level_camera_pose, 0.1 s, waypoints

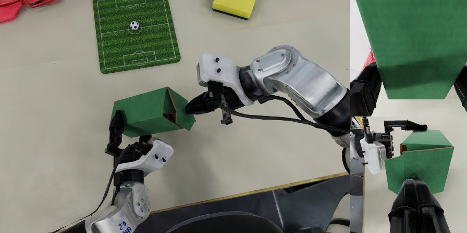R 30 519 207, -79 59 -14, -5 17 98, 0. L -86 605 212, -5 17 98, 61 79 -11, 64. Camera 672, 0 94 35, 100 0 0
R507630302421559486495517598000 L479651303495517598561579489064

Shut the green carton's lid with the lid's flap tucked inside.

R506629296421556474485524596000 L479651303495517598561579490023
